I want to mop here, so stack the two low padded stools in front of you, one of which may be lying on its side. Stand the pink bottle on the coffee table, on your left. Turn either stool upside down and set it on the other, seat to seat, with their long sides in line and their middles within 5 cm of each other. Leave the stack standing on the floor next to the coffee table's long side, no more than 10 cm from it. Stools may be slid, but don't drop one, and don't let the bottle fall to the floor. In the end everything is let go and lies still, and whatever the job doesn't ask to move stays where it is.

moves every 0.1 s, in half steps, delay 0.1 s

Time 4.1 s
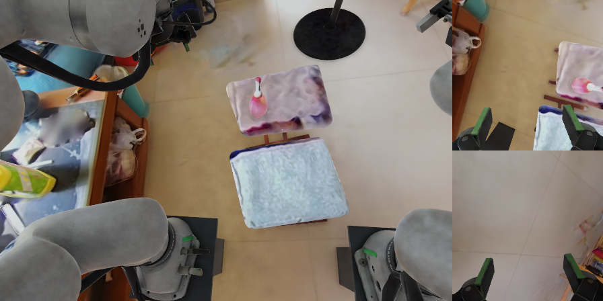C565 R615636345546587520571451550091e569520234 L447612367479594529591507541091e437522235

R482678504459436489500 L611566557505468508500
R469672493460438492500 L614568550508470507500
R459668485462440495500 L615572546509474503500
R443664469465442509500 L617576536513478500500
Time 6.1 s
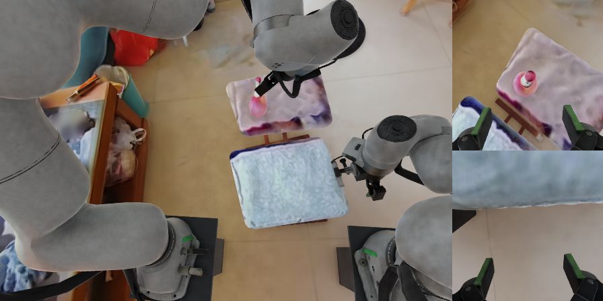C565 R579717303510599489486512598091e601549303 L503655373462585536570501571091e437535304

R501496509 L500492511506498502500
R501496509 L500492511506498502500
R501496509 L500492511506498502500
R501496509 L500492511506498502500
R500496506 L501492509
R501496504 L501494504
R501496503 L501496503
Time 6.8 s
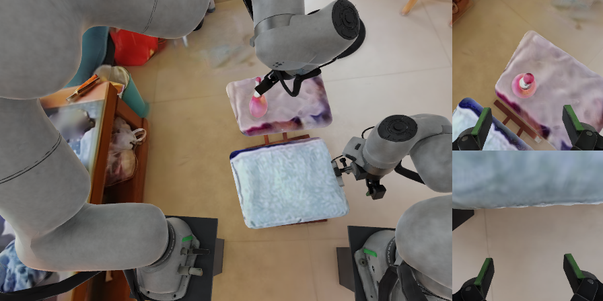C565 R579717304509599490484511598091e601549303 L504654374462584537569500572091e437535304

R502496501
R504496501
R504496501
R504496501
R504496499
R503496499
R504496499
R504496499
R504496499 L490516505499502502493
R504496499 L483534513499502502493
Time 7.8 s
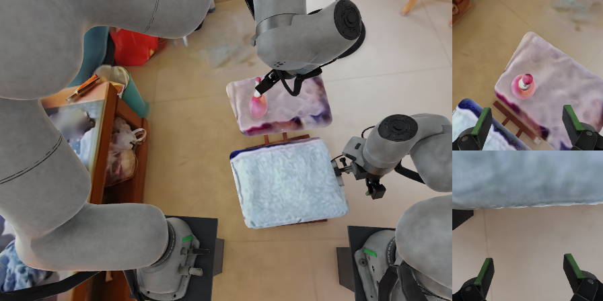C565 R579717304509599490484511598091e601549303 L503654375461584538569500572090e438536305

R504496499 L471560521500500500483
R504496499 L464582528498500499489
R503496499 L470586525497500497484
R502496501 L475582521496500494493
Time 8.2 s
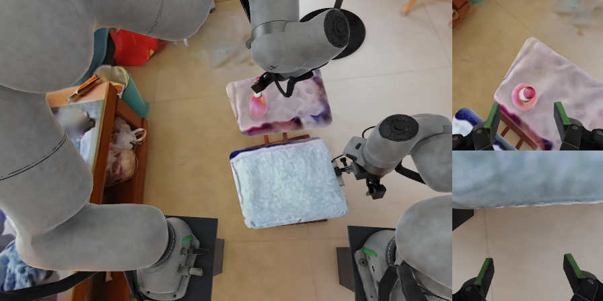C565 R579717304509599490485511598091e602549303 L497662379459582539569501572072e438538308

L483570517498502495488
L489560517498502495495
L494552517500502494490
L496550518500502494495
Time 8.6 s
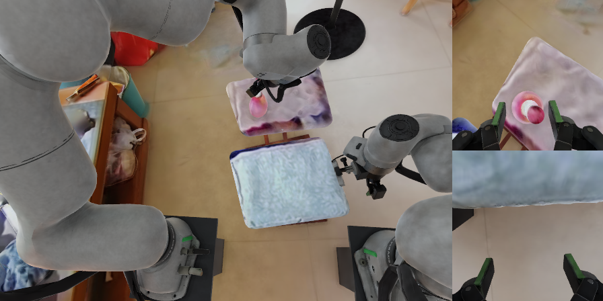C565 R579717304508599490485511598091e602549303 L493672382459583538569502572060e437543313

L502536513498500493460
L506524506498500495460
L512512502498500495460
L513506500499502496460
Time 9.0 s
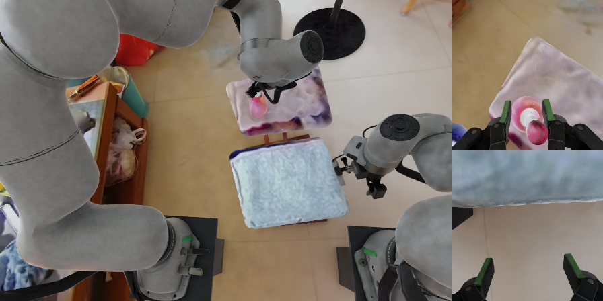C565 R579717305509599491485510598091e602548303 L491675384459583538569502572035e437545315

R499498496 L511506500499502496465
R499500496 L510506497499502496474
R499500496 L507506498499502496474
R499500496 L507506498499502496474
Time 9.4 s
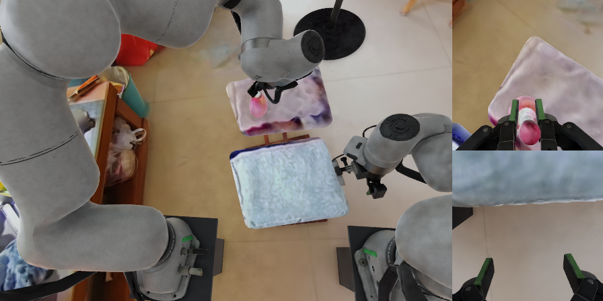C565 R579717304509599491485511598091e602548303 L492675384459583538569501572026e437545315

L507506498
L507506498
L507506498
L507506498
L507506498
R490512498500498500500 L506506496
R477524498 L504506495
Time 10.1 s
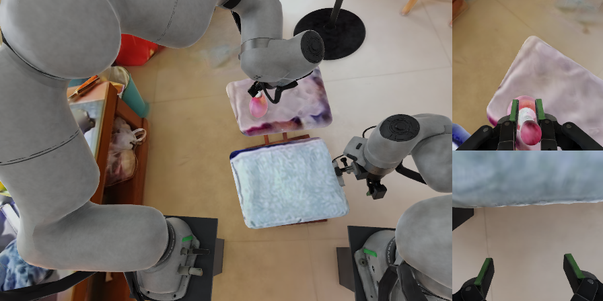C565 R579717304508599491484511598091e602549303 L492675384460583538570501572026e437545315

R465536498500496500500 L506484494
R455548496500496500500 L508464490
R447550500 L510430489
R444550503501498498500 L506396483
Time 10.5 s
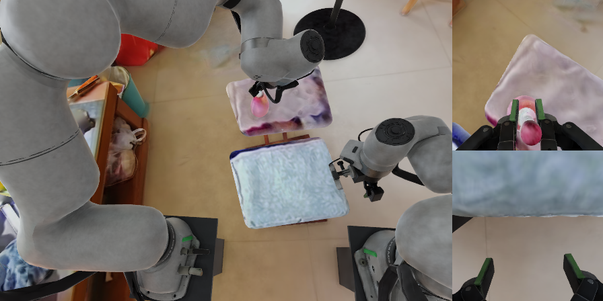C565 R575719302508599490481511597091e601551305 L494674384462584539570499571026e437543314

R443540505 L502382482
R442532507 L496380482
R457524508 L483412481
R471520511 L474444478495498507490
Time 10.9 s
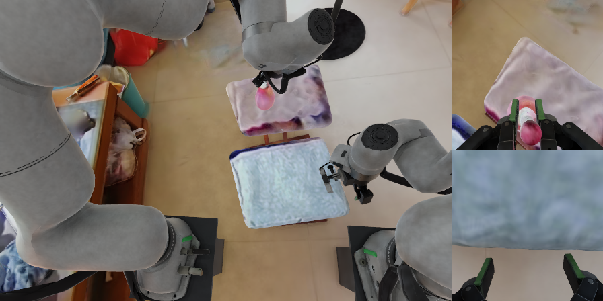C565 R569722301508599490479511597091e601554308 L498660385464584540570496571026e437538308

R481518510 L470470476495498507490
R486518510 L472484477494498506490
R487518508 L476486478494498506490
R487518508 L480484480494498506490
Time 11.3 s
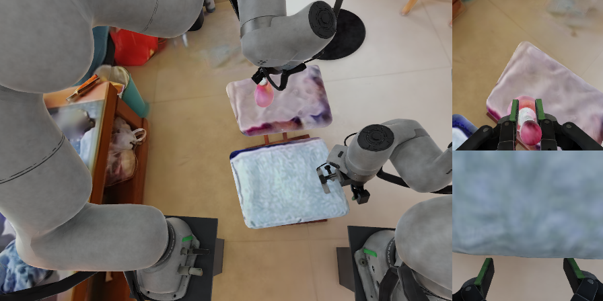C565 R568722302508599491479511597091e600555309 L497659384463584540570497571026e437536306

R487518508 L481482482494498506490
R487518508 L481482482495500507490
R487518508 L481482482495500507490
R487516506 L481482482495498507490
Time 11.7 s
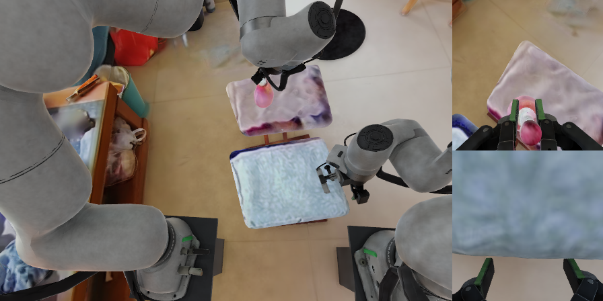C565 R568723302509599491480511597091e600555309 L497659384463584540570497571026e437536306

R490512505 L481480482495498507490
R495508502 L481480482496498505490
L481480482496498505490
L481480482496498505490
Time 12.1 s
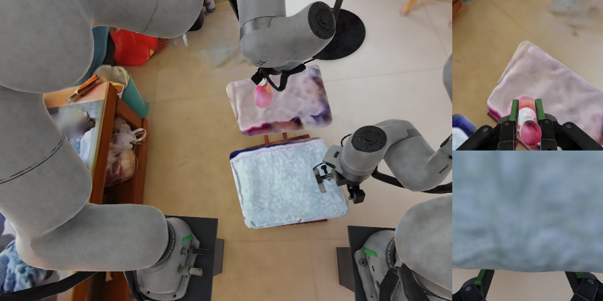C565 R566725303509599491480511597091e599557311 L497659384463584540570497571026e437536306

L481480482496498505490
R502496501 L483480483496498505490
R502496501 L482480485495500507490
R502496501 L486484491
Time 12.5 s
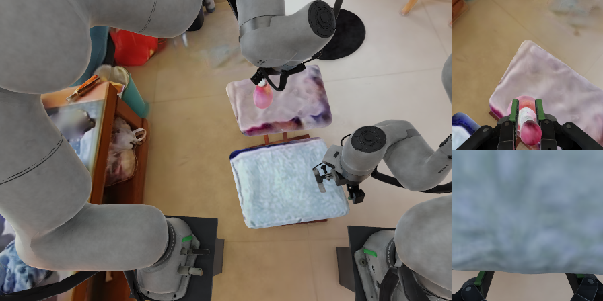C565 R566725303509599491480511597091e599558311 L496658383463584538570498572026e437536306

R502496501 L488488491
R502496501 L490492492
R502496501 L492492493
R502496501 L492492493
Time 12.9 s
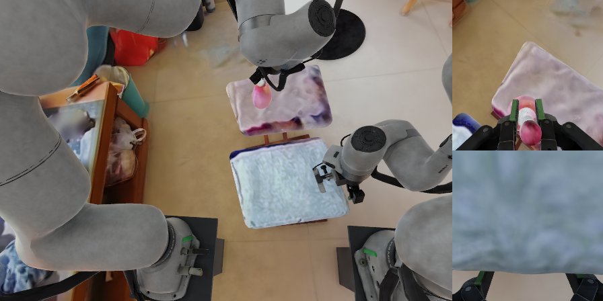C565 R566725303509599491480511597091e599558311 L496658382462584538570499571026e436535305

R502496501 L491492495
R502496501 L491492495
R502496501 L491492495
R502496501 L492492493
R502496501 L493492495
R503496499 L497494497
L497496497
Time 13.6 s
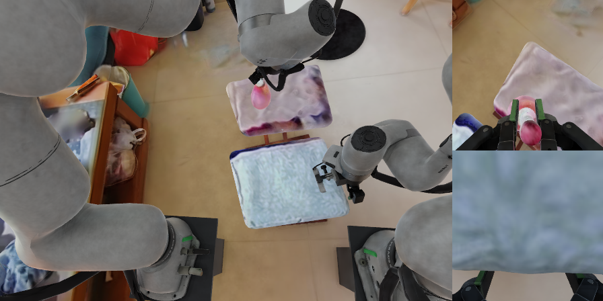C565 R566725303509599491481511598091e599558311 L495657382461584538570500572026e436535304

L499496497
L499498497
R501498496 L499496497
R501498496 L499496497
R501498496 L499496497
R501498496
R501498496
R501498496
hold
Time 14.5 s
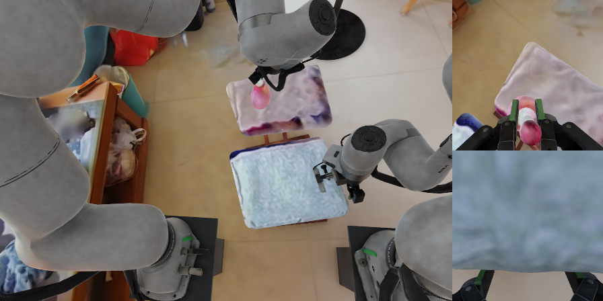C565 R567725303509599491480511598091e599557311 L495657382461584538570500572026e436535304

hold
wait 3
R482500498 L478494509501496498490
R463500495500502500500 L457486518501492498490
R447500494500504500500 L424476532501486498490
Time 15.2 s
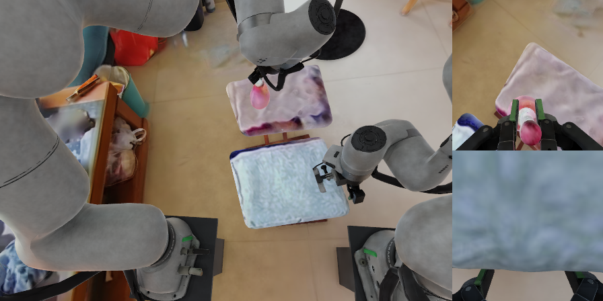C565 R565724302509599491481511598091e599557311 L493656382460584537569501573026e435534303

R436502494 L404466542501484498490
R424504492500504500500 L384460549501480498490
R409504488501504503500 L373456556503478499490
R394506487501506504500 L368454558503478497490
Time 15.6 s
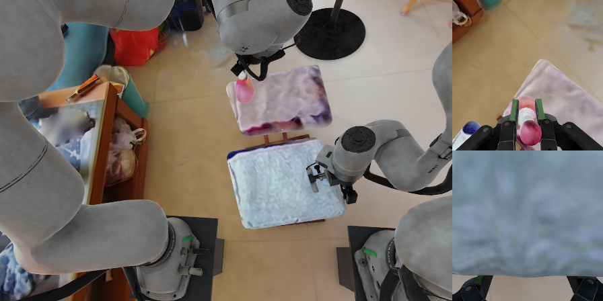C565 R559723302511599491484511598091e595557312 L476651389455584531560502580026e431531300

R384510485499508504500 L369452557503478497490
R378512485499510504500 L369454557503478497490
R375514486499510504500 L369454557503478497490
R373516492500510506500 L371456557502478494490
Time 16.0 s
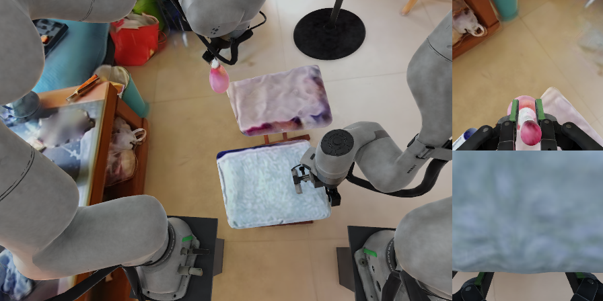C565 R546722300511599491488511599091e589558314 L453643397451583525549502587026e427528295

R372518496500510506500 L371456557502476494490
R373520498500510506500 L369458555502476494490
R372520500498510506500 L366460551503476497490
R369520503500512506500 L363466544503476497490
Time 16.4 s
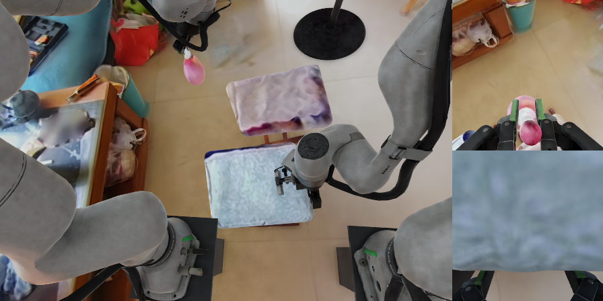C565 R533722299510599490491511599091e581560316 L431636403448583519536501593026e423526293

R367520503500512506500 L359468536501474496490
R366520505501512504500 L358474523501474496490
R366520505501512504500 L354476515501474498490
R366520506500512506500 L354482502501474498490
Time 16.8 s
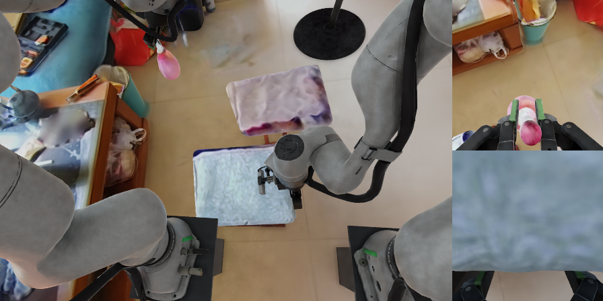C565 R519722299510599490495510599091e574563318 L408631406447584512522500597026e420526291

R366520506500512506500 L353486493501474498490
R367520509498514506500 L353490483501474498490
R367520509498514506500 L354494475501476498490
R366520511499514504500 L357498467501476498490
